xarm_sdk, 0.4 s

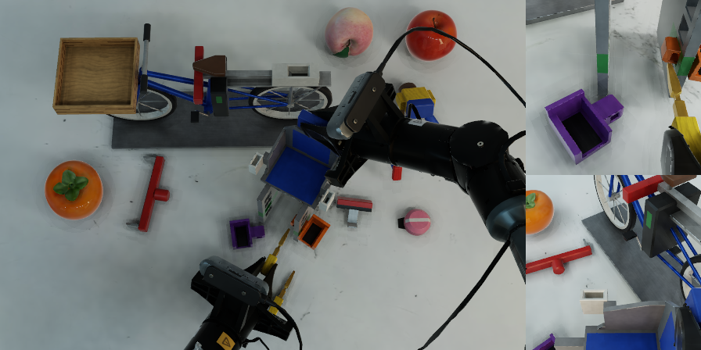R 441 -66 181, 40 75 -53, 88 -48 -2, 14. L 278 -8 48, 76 -42 -49, -46 -89 5, 11. Camera 96 -8 934, 34 1 -94, 2 -100 0
right.set_servo_cartesian([440.9, -66.3, 181.0, -177.8, -58.2, 59.3])
right.set_gripper_position(118)
left.set_servo_cartesian([278.4, -7.5, 47.8, 174.1, -60.3, -22.2])
left.set_gripper_position(95)

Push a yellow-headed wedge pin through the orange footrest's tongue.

right.set_servo_cartesian([450.8, -72.2, 177.0, -179.1, -58.0, 58.8])
right.set_gripper_position(0)
left.set_servo_cartesian([278.5, -11.8, 47.9, 174.8, -60.0, -23.6])
left.set_gripper_position(0)
